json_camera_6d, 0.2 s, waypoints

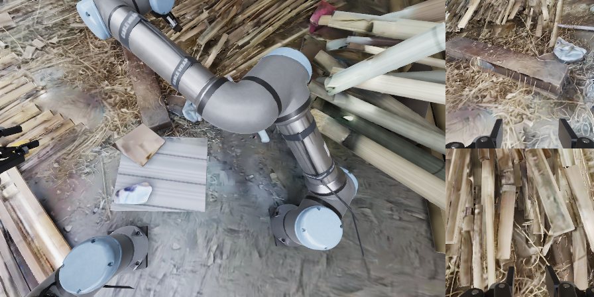R -184 -494 728, 27 -10 96, 58 81 -8, 36. L -527 -32 487, 38 -42 82, 77 63 -3, 60. Camera 765, 7 -34 -94
{"right": {"position": [-0.184, -0.494, 0.728], "rotation": [0.770, -0.575, -0.276, 0.579, 0.812, -0.077], "gripper": 0.036}, "left": {"position": [-0.527, -0.032, 0.487], "rotation": [0.507, -0.648, -0.569, 0.773, 0.633, -0.032], "gripper": 0.060}}

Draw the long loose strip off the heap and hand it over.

{"right": {"position": [-0.161, -0.488, 0.783], "rotation": [0.683, -0.510, -0.522, 0.528, 0.839, -0.129], "gripper": 0.036}, "left": {"position": [-0.527, -0.032, 0.487], "rotation": [0.506, -0.647, -0.570, 0.774, 0.633, -0.031], "gripper": 0.060}}
